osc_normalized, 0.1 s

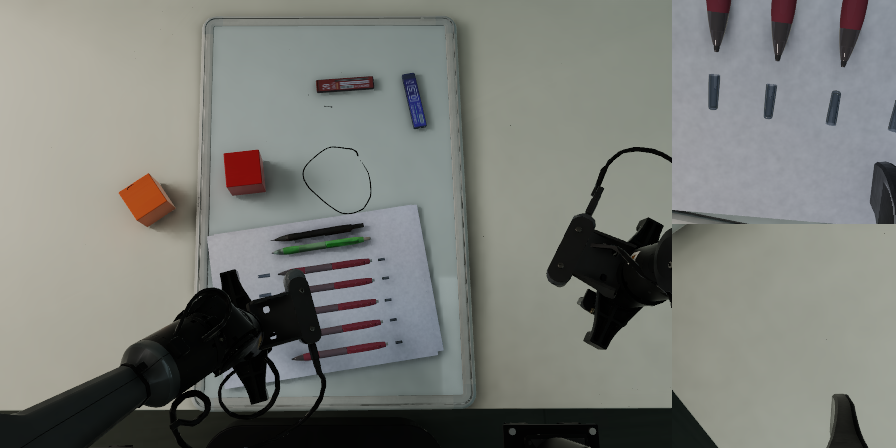R 217 -352 125, 0 -1 -100, 85 -53 1, 39. L 177 82 66, 0 -1 -100, -97 -23 1, 4. Camera 164 -17 865, 19 -2 -98, -4 -100 1

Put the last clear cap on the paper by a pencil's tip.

[0.000, 0.000, 0.000, 0.000, 0.000, 0.000, 0.19, -0.031, -0.023, -0.010, 0.001, -0.001, -0.022, 1.00]
